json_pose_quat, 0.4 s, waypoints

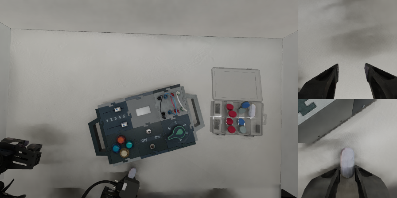R 129 67 33, 29 -11 -95, -33 -94 1, 22. L 280 379 113, 0 1 -100, 26 97 1, 39. Camera 420 9 631, 3 -2 -100, 1 -100 2
{"right": {"position": [0.129, 0.067, 0.033], "rotation": [0.031, 0.974, -0.165, 0.152], "gripper": 0.022}, "left": {"position": [0.280, 0.379, 0.113], "rotation": [0.002, -0.129, -0.992, -0.005], "gripper": 0.039}}

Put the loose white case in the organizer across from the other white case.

{"right": {"position": [0.177, -0.079, 0.082], "rotation": [0.016, 0.991, -0.131, 0.014], "gripper": 0.011}, "left": {"gripper": 0.040}}
